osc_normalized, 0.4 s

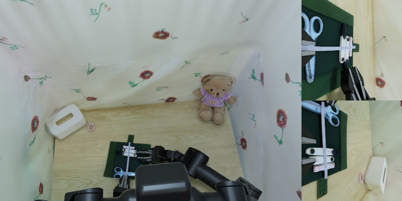R 271 69 41, 16 90 -41, 98 -18 -1, 24. L 162 154 30, 87 -14 -47, -15 -99 1, 9. Camera 9 30 1366, 40 -2 -92, -5 -100 0

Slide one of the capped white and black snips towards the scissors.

[0.058, -0.015, 0.003, 0.002, 0.005, -0.031, 0.56, 0.002, 0.000, 0.003, -0.002, -0.002, 0.003, 1.00]
